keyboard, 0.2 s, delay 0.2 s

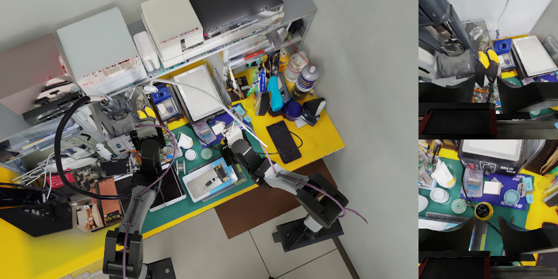R 66 1423 372, -46 61 65, 82 0 58, 61. L -225 1312 401, -22 36 91, 97 2 23, 53. Camera 1463, -1 96 27, 100 1 0

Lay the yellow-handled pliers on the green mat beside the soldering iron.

R> d17 r13 s8 e1 j1 L> d24 r1 s14 x41
